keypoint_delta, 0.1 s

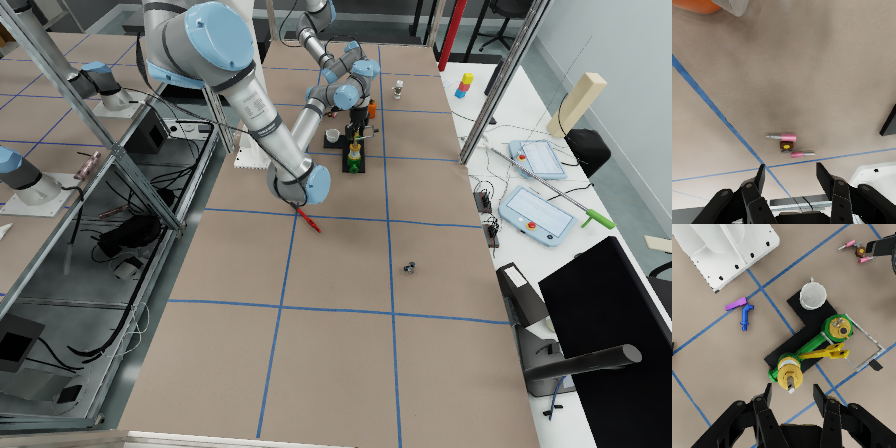R 102 844 1041, 0 100 0, 65 0 76, 66. L 5 947 1428, -59 79 18, -30 -1 -95, 75. Camera 1009, 1 83 56, 100 -1 0

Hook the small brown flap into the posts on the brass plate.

R500500500503500503497500497 L492519504509500532488499469
